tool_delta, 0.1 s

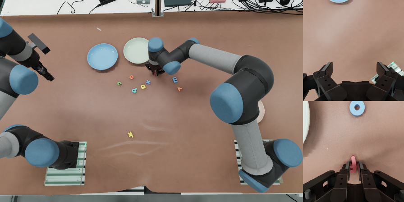R 7 1025 550, 0 100 0, 91 0 -41, 16. L -486 714 388, -2 100 0, 73 2 -68, 85. Camera 1046, -2 94 33, 100 2 0

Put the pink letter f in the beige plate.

R500505480500500501484 L500500500
